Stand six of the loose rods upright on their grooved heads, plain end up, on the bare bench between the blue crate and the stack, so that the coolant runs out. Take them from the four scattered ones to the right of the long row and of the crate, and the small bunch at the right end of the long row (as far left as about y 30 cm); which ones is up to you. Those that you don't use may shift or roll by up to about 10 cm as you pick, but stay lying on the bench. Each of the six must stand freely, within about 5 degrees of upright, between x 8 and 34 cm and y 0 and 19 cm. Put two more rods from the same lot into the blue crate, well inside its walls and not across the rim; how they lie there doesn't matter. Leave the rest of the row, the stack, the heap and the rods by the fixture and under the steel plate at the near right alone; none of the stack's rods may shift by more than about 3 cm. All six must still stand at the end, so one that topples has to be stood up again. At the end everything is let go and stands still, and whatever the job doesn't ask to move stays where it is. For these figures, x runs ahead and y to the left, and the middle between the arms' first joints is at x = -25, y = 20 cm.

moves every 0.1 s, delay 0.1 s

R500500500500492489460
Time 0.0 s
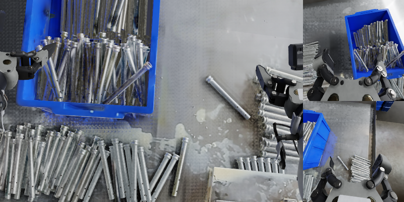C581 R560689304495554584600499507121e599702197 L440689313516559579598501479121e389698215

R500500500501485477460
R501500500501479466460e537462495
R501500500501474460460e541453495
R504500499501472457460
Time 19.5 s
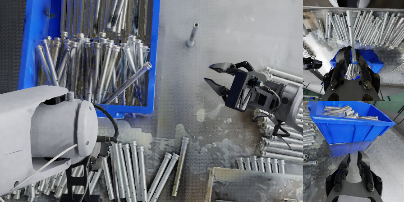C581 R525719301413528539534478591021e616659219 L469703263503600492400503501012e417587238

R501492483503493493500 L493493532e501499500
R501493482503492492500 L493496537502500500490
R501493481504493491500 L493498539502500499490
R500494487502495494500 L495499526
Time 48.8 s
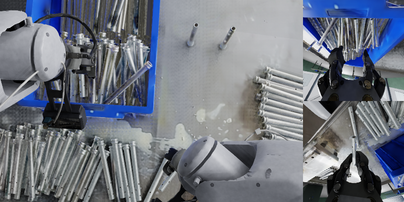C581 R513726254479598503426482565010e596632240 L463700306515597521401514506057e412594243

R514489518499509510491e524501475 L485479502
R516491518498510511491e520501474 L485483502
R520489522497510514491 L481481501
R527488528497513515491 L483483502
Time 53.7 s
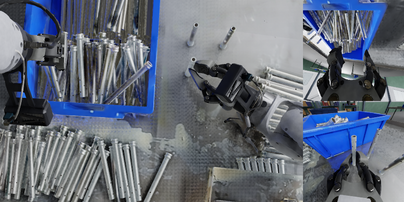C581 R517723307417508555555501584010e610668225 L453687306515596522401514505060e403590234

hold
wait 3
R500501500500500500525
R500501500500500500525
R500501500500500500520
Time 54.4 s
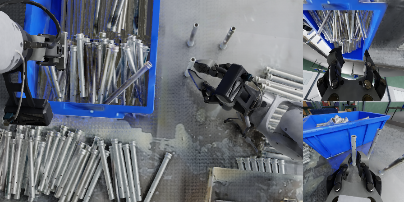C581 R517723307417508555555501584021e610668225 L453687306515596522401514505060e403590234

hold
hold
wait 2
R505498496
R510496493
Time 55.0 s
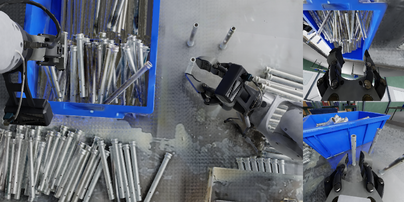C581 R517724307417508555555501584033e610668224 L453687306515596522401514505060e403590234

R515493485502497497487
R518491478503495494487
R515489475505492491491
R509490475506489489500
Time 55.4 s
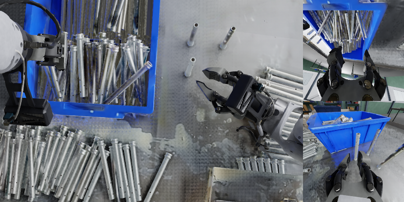C581 R522721300414511550549495587022e614664219 L453687306515596522401514505060e403590234

R505489475507488488500
R505489475508488487500
R504489475508488487500
R504489475508488487500
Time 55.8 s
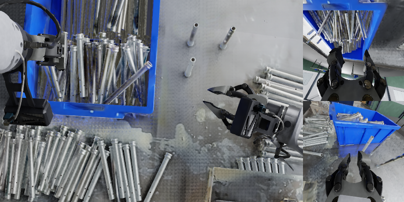C581 R524718288409522535531478593021e619658213 L453687306515596522401514505060e403590234

R504488475507487488500
R504488475507487488500
R503490477508488487500e505496481
R500491476508488487500e504497482
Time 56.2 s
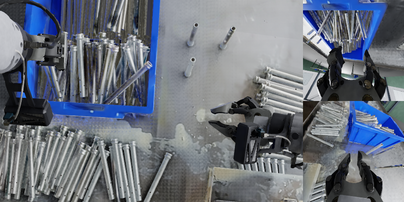C581 R526716277409536521507465593021e621654207 L453687306515596522401514505060e403590234

R494494479508488488500
R488499481508487488500
R482502483508487488500
R479504483508487488500
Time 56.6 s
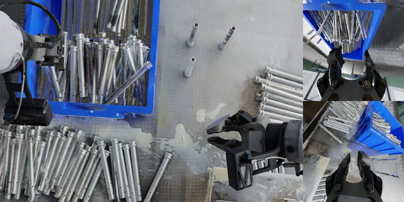C581 R524716268414550510484455588021e622653204 L453687306515596522401514505060e403590234

R477505482508486487500
R477505482508486487500
R477505483508486488500
R477505483508486487500
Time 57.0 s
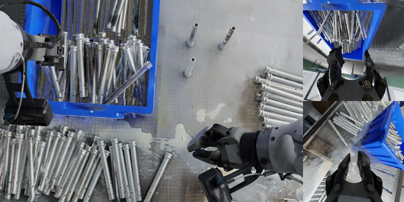C581 R516719261423564501460451577021e620651211 L453687306515596522401514505060e403590234

R477506483508485487500
R476505483508485488500
R477508486507486487500
R476509488507486487500
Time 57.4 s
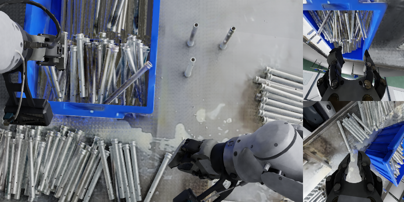C581 R509723254437578496437452562021e615649222 L453687306515596522401514505060e403590234

R475510491508485488500
R475510493508485488500e464480544
R478510495507486487500e459474542
R483511497508485486500
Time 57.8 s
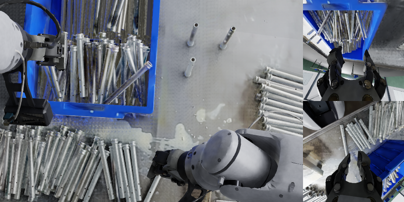C581 R501728251452588494420459543021e603645237 L453687306515596522401514505060e403590234

R485509497508485486500
R486508497508486487500e453474527
R490504498505492492500e464471517
R494504500505491491500
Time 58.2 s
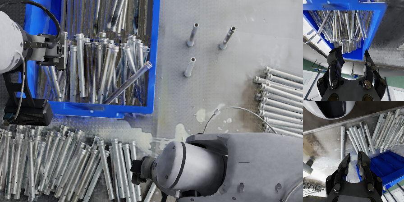C581 R496731250468595496408470524021e586637248 L453687306515596522401514505060e403590234

R495505501506490490500
R494504500505492492500e466477508
R496504500505492492500e463472505
R500505502507489489500
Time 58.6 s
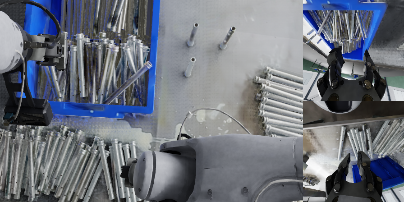C581 R494733249480598500403480511021e573629252 L453687306515596522401514505060e403590234

R499504501505491491500
R499505501505491492500e464479499
R501505502507489490500e456475496
R503503502505492492500
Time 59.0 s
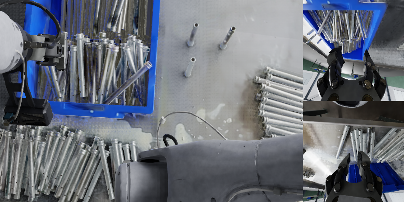C581 R494735250491599506400491497021e560622252 L453687306515596522401514505060e403590234

R501502501503495495500
R502502502503496495500e474484492
R501502502502497497500e478484492
R503500503502499498500
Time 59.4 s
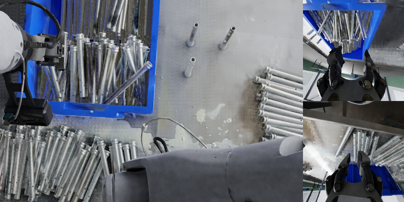C581 R494736250498599510401499489021e550616250 L453687306515596522401514505060e403590234

R502500502
hold
hold
hold
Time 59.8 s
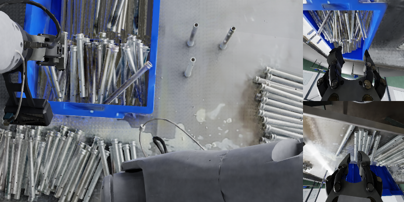C581 R494736251498599511401500489021e548615249 L453687306515596522401514505060e403590234

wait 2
R499504500
R498508499499502500500
R499507499
R499507500e489498498
R499508501e488498498
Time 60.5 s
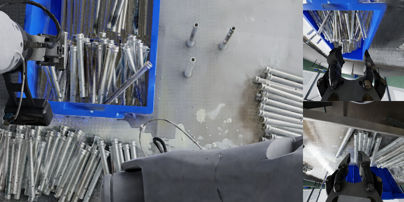C581 R494739250498600510400499491021e546616249 L453687306515596522401514505060e403590234

R501506501
R500504500
R500504500
R501504501
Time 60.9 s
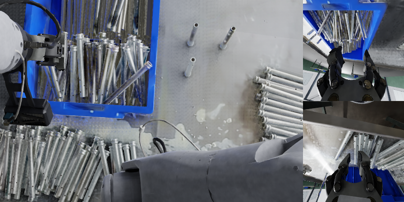C581 R494741250499600510400500491021e544616249 L453687306515596522401514505060e403590234

R503504501
R503505501
R502506501
R501504500500500500479
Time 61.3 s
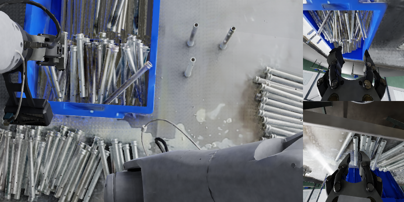C581 R495743250499600510400500491021e544617250 L453687306515596522401514505060e403590234

R500502500501500500479
R500501500500500500490
R500501500500500500491
R500501500500500500491
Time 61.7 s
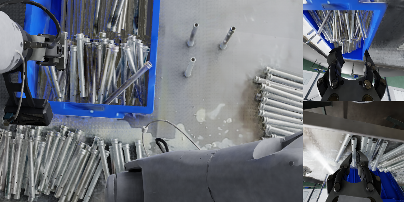C581 R495743250499599511400500491010e545617250 L453687306515596522401514505060e403590234

R500501500500500500491
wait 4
R500496500
R500491500
R504482501498502502491
R507477502497505505491
R514477507496509509491
R519480507495511512491
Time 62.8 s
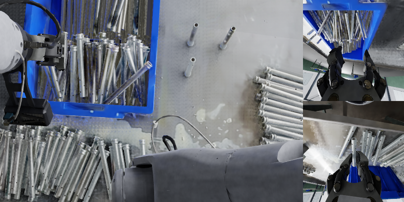C581 R498735250493600506400493497010e554613247 L453687306515596522401514505060e403590234

R524482509494513512491
R524483508493514513491
R524483509493515513491
R525483509493515513491
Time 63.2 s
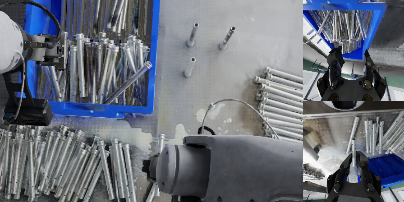C581 R505730253479598499403479514010e572611243 L453687306515596522401514505060e403590234

R524484512494514513491
R523485514494514513491
R522487517493515514491
R521488521493515514491
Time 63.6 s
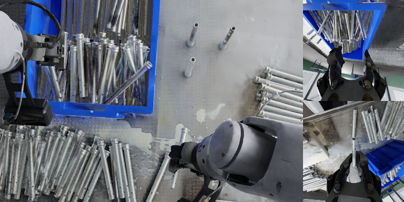C581 R513724256461592494413465535010e591612235 L453687306515596522401514505060e403590234

R522489522494515513491
R521489522494514513491
R521489521493514513491
R522490522493514513491
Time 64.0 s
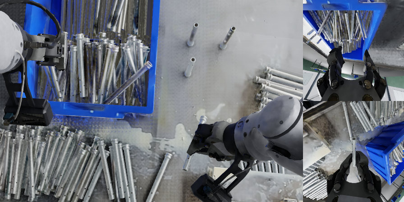C581 R520720264444582494429456555010e603618227 L453687306515596522401514505060e403590234

R521491522493515513491
R521492522493515513491e519521484
R519495522493514513491e515522489
R517498524493514514491
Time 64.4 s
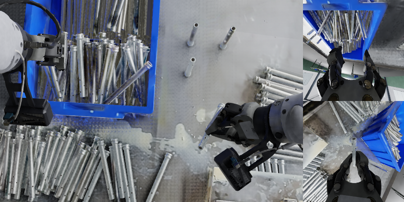C581 R527716272429571498450452572010e610624222 L453687306515596522401514505060e403590234

R514502526494514513491
R513505528493514513491
R512506527493514513491
R512507527493514512491
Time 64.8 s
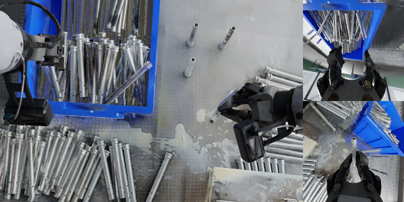C581 R531716283418556506474453585010e612632223 L453687306515596522401514505060e403590234

R511506525493513513491
R511506524493513513491
R510506521493513513491
R508505519493513513491
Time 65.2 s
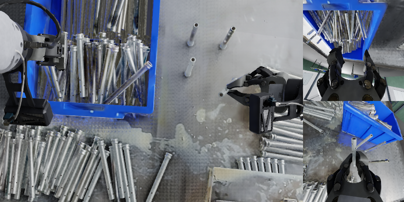C581 R535717293411542518500461592010e612639226 L453687306515596522401514505060e403590234

R507504517493513513491
R506504514493512512491e503519497
R504502508496507507491e503514496
R503502507496509508491
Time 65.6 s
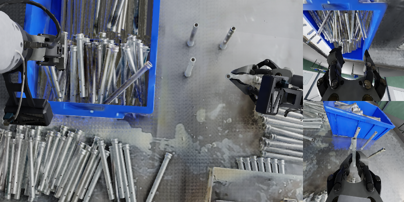C581 R537718300409530529521472594010e612645226 L453687306515596522401514505060e403590234

R502501509494512511491
R501504504496507508491
R499504502497506507491
R498502504496509509491
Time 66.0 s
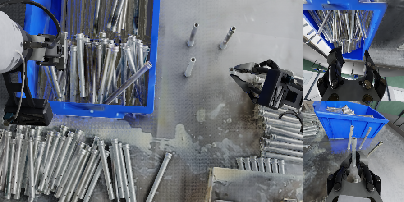C581 R537719303410522539535481592010e613649225 L453687306515596522401514505060e403590234

R497502502495508508491
R497503501495509509491
R497502504495511511491
R497503500496506507491
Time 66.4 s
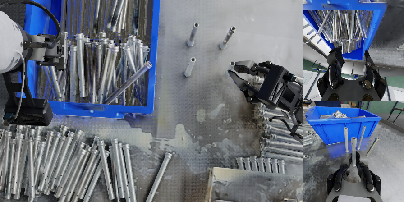C581 R536720305414514549549493587010e613652225 L453687306515596522401514505060e403590234

R498501500498504504491
R499499502498504505491
R499500500498503503491
hold
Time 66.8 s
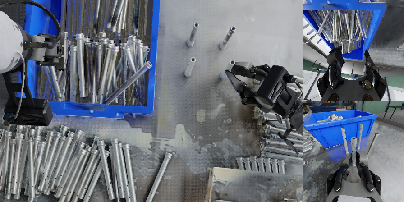C581 R536721305417511554555500584010e613654224 L453687306515596522401514505060e403590234

R500497501
R501497502
R501497502
R501498501
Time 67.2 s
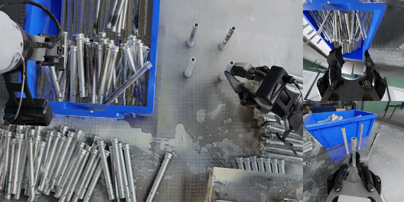C581 R535721305417511555555501583010e613655224 L453687306515596522401514505060e403590234

hold
hold
R500501500
R500504500
R500507500
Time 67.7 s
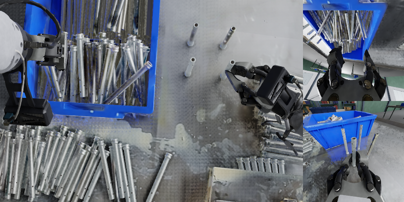C581 R536721305417510555555500583010e613655224 L453687306515596522401514505060e403590234

R499507500
R499507499
R499506499
R499507499
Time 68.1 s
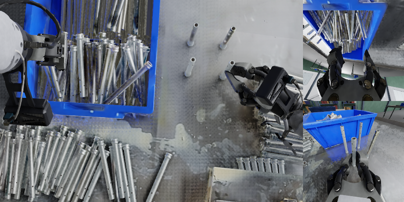C581 R536723306417510555556501583010e613656225 L453687306515596522401514505060e403590234

R500500500
R500500500500500500491
hold
R500502499
